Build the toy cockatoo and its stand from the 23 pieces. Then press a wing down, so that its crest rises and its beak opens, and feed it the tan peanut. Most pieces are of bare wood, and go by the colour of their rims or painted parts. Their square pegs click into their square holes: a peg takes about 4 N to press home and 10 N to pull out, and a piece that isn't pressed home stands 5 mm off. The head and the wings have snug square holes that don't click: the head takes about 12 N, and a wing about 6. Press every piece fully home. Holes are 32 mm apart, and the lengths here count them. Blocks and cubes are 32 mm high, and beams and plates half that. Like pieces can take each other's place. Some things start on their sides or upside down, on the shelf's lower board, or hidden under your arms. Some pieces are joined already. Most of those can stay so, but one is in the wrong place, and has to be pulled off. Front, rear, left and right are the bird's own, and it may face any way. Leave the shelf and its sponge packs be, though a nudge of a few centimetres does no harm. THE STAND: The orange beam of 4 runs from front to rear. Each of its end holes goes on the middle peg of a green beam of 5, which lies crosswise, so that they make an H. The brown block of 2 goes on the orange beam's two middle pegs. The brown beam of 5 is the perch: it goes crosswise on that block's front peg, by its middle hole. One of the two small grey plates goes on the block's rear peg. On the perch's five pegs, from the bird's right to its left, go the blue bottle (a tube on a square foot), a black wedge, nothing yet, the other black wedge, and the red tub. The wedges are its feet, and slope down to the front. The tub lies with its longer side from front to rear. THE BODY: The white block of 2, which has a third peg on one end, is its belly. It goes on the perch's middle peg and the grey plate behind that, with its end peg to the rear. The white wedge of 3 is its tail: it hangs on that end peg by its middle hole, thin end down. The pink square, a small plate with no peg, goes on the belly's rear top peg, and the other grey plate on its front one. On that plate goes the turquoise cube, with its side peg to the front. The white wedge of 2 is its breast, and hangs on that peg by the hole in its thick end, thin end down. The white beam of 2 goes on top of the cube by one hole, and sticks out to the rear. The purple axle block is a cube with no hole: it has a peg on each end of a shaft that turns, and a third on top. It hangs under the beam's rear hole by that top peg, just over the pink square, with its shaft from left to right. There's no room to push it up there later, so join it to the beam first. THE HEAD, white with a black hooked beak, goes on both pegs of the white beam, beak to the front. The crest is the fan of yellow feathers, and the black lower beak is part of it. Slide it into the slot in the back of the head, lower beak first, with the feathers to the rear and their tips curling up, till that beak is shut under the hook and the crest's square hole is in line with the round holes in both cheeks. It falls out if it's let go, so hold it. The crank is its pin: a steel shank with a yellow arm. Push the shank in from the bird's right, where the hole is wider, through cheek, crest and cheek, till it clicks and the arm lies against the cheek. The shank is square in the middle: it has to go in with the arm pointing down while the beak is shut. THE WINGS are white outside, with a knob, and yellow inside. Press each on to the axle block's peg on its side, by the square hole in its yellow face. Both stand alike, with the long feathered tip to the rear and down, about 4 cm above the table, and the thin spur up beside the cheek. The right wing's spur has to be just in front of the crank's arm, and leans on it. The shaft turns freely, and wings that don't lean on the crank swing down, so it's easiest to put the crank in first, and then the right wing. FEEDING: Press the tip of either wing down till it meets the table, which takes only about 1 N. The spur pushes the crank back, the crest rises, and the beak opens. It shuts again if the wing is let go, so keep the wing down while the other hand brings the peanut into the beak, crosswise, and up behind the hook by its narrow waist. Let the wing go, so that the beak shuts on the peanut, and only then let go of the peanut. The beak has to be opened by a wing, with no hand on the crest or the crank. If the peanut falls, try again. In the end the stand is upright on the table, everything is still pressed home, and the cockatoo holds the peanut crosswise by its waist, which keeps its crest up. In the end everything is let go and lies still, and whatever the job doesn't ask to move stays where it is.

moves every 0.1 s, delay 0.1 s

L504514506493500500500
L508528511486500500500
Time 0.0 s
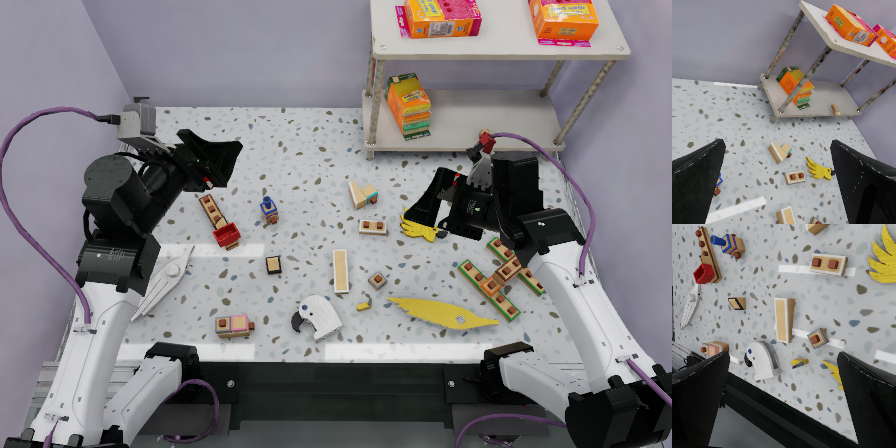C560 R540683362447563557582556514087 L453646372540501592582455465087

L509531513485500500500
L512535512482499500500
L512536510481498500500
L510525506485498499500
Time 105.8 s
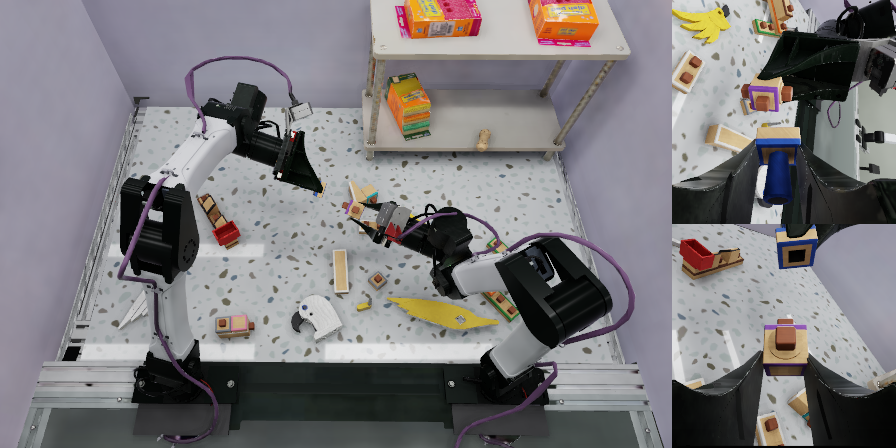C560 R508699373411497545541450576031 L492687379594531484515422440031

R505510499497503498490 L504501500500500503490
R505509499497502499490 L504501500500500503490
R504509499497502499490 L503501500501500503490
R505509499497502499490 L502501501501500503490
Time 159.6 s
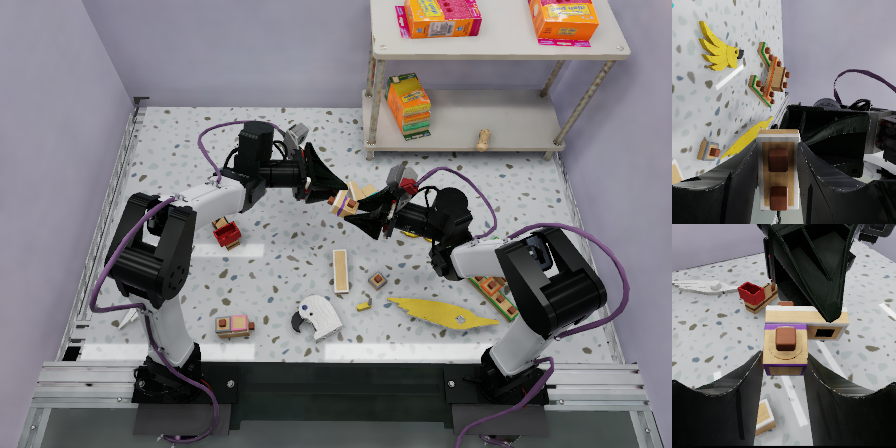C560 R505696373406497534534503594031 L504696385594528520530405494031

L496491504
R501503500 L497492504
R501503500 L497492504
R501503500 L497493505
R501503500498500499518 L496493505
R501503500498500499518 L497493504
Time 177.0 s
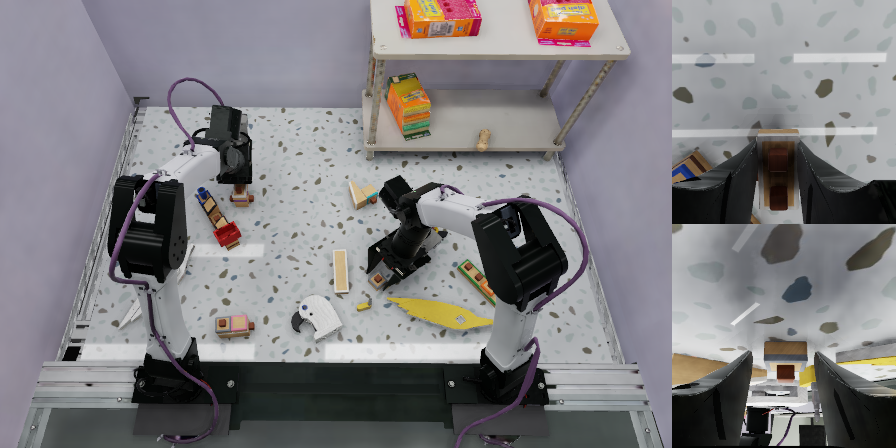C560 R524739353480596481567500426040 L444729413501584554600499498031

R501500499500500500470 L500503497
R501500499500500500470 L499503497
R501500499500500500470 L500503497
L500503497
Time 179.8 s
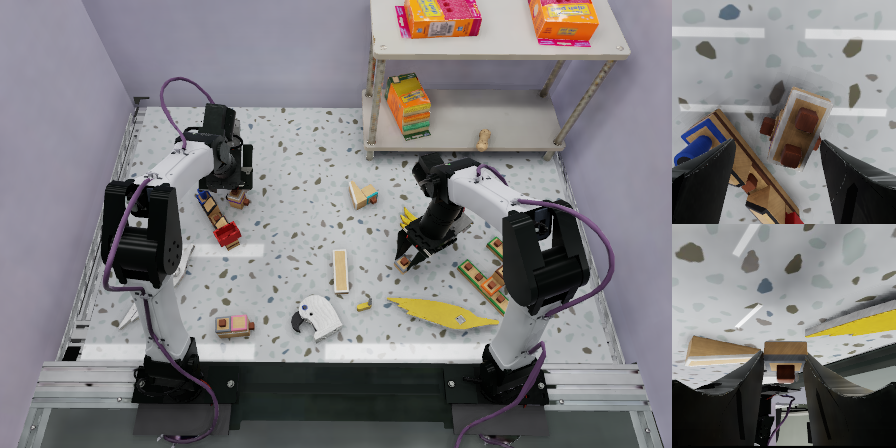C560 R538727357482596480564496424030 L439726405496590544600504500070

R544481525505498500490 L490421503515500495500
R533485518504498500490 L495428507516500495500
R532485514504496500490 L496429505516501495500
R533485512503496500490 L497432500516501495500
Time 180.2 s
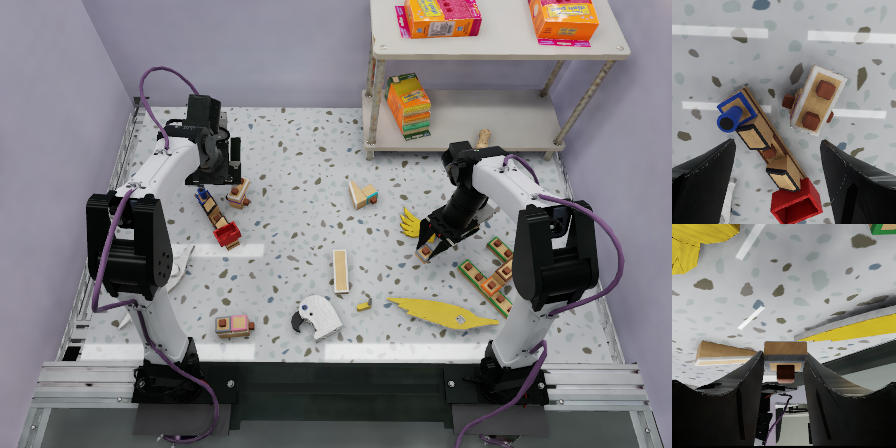C560 R550724362481596481563497422030 L434715401495589546600505503070

R540482514504496500490 L493430495515501495500
R547481514504498500490 L491427490516500495500
R550482511504498499490 L490428487516500495500
R548482507503497499490 L492431484515500495500
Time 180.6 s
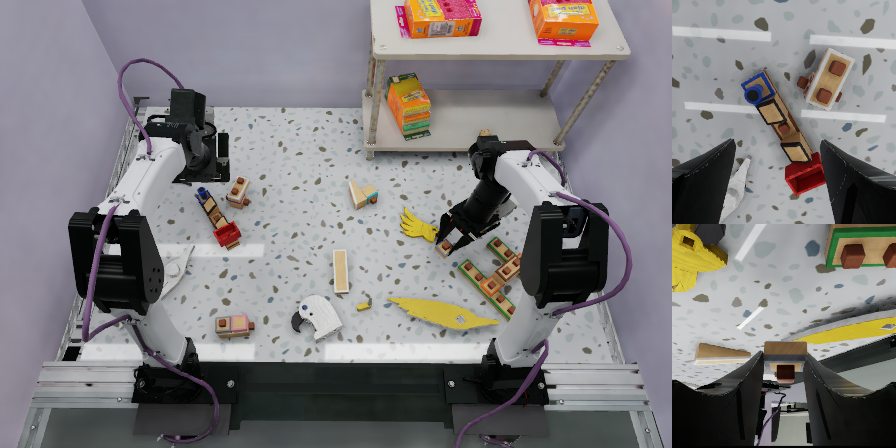C560 R561720364481596482563497422030 L430706396493587548600505505070

R547482504502496499490 L492437480515501495500
R548481502502496500490 L493442477514501495500
R548482499502496500490 L494445475514501495500
R548484495501496500490 L495452470513501496500
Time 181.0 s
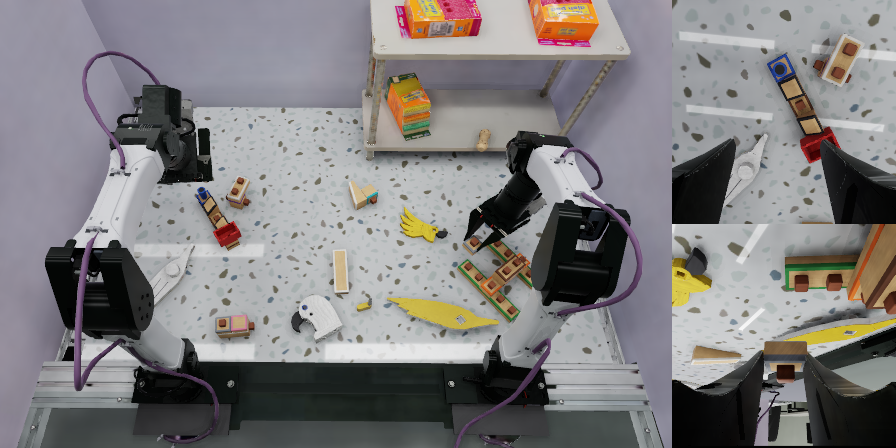C560 R575716364481597482562498422030 L424694389491585552599505509070

R548485492501496500490 L496458467512501496500
R547485491501495500490 L496462466511501496500
R543491491501495500490 L497467465512501496500
R537496491501495500490 L498471467512502496500
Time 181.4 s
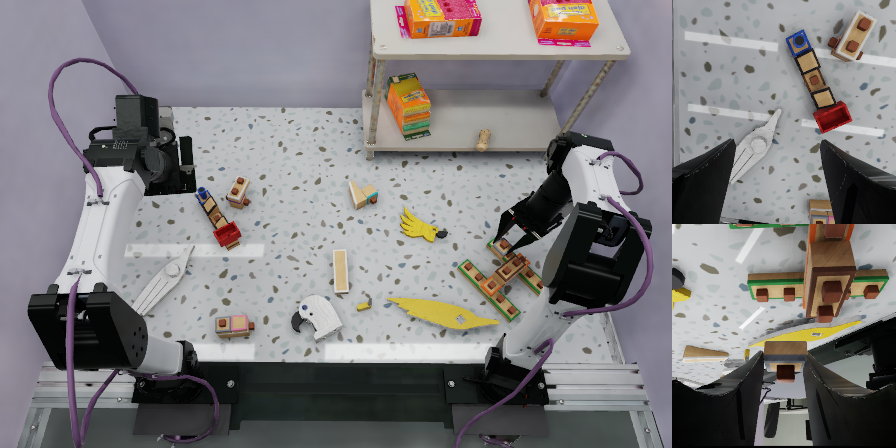C560 R589713360480596482562498421030 L420686377488583554599506512070

R527500494501495500490 L502477475512503496500
R518504499501496500490 L504481482512503496500
R511506502501497500490 L506485488512503496500
R508508503 L506488490511503496500
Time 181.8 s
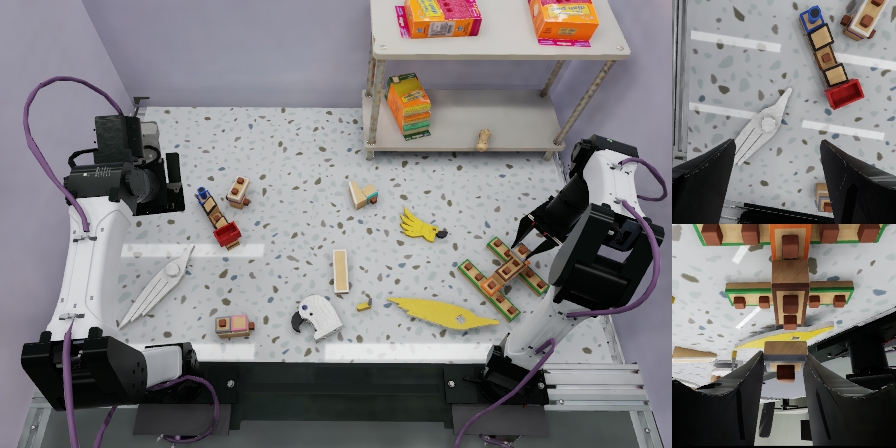C560 R596713357480596482563499423030 L417685367487582555599506514070

R507509503 L506488496512503496500
R507509505 L507487501513503496500
R508509507 L507488504513503496500
R508508508 L507485508513504496500
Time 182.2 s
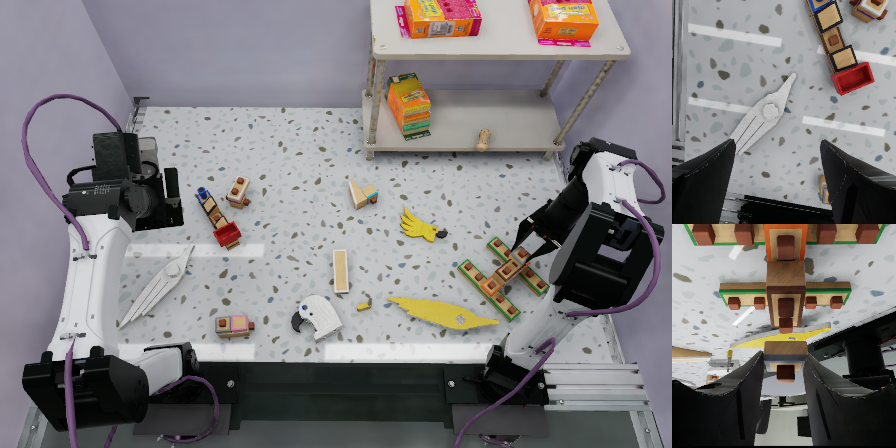C560 R596714356479596480564498423030 L417689361487583554599506515070

R507508507 L507483512515504497500
R507507507 L507483514515504497500
R507506507 L508483515515504497500
R507505508 L508481516515503497500
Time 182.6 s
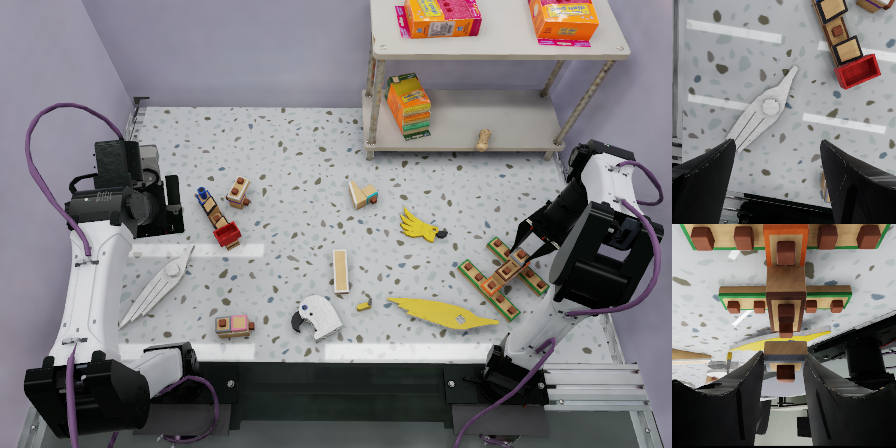C560 R596716356479596480564498423030 L416691359487584553599506514070

R507505507 L508480517516503497500
R507505507 L508479517516503497500
R507505507 L507477516515503497500
R507504507 L507476516515503497500
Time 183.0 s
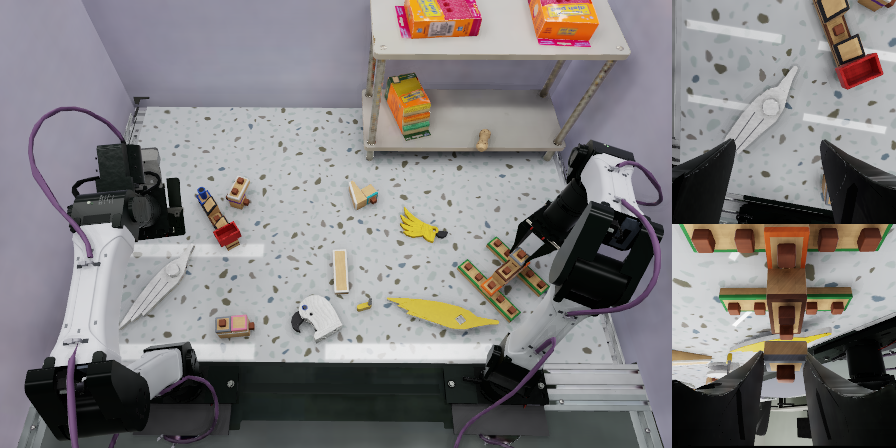C560 R596716356479596481564498423030 L416693359487584553599506514070

R507504507 L507475516515503497500
R507504507 L508475516515503496500
R507504507 L508475516515503496500
R507504507 L508475516515503496500
R506503506 L508475516515503496500
R505501505 L508475516515503497500
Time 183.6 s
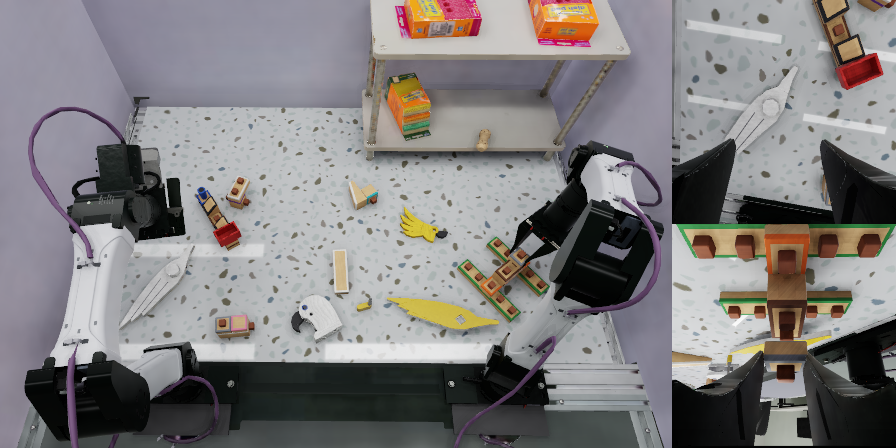C560 R596717357479596481564498423030 L417692359487583554599506514070

R504498504 L507477515514503497500
R502497504 L505481513511502498500
R502497503 L504486512508502498500
R502497503 L503488511507502498500
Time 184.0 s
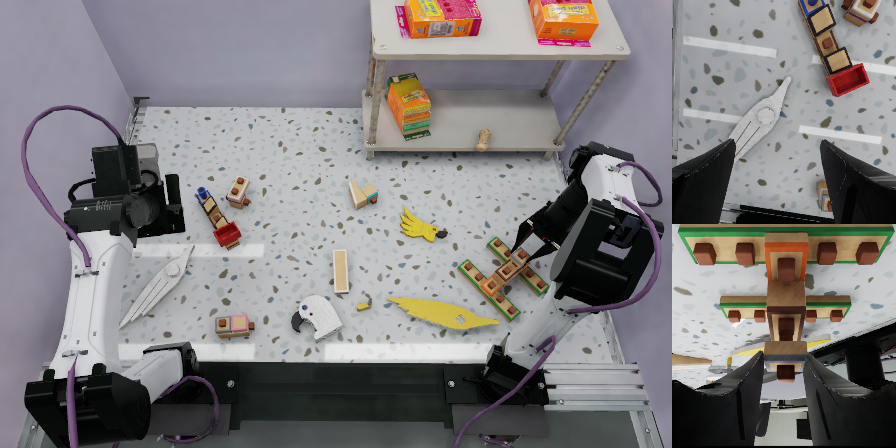C560 R597718357480596481564499424030 L418690361489580559599504513070

R502497503 L503488510507502498500
R502497503 L503488510506501499500
R502497503 L503489510506501499500
R502497503 L503489510506501499500
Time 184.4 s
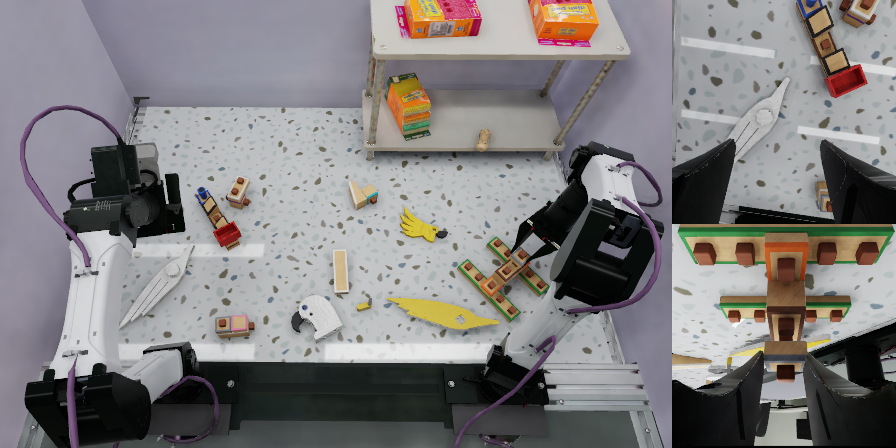C560 R597718357480596481564499424030 L418689361490580560599503513070

R502497503 L502489510506501499500
R501498503 L502489510506501499500
R500498502 L502489510506501499500
L503489510506501499500
L503489510506501499500
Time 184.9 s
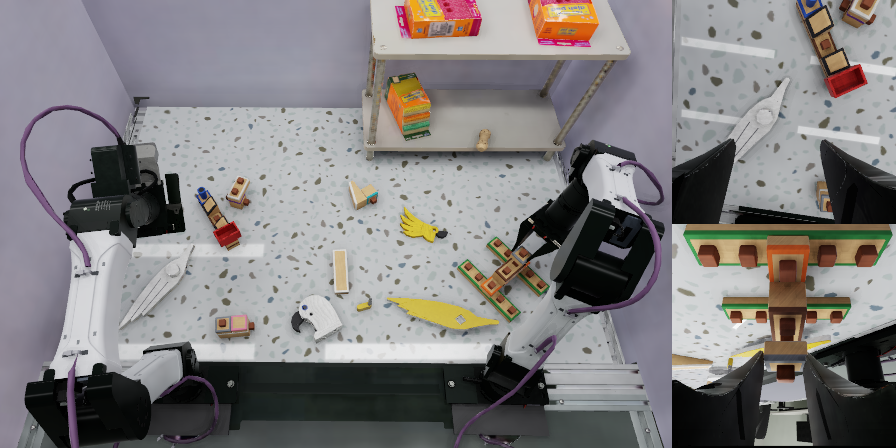C560 R598717358480596482564499424030 L418689361490580560599503513070

L503489510506501499500
L502489510506501499500
L502489510506501499500
L502489509506501499500
L503490508505501499500
L503490507505501499500
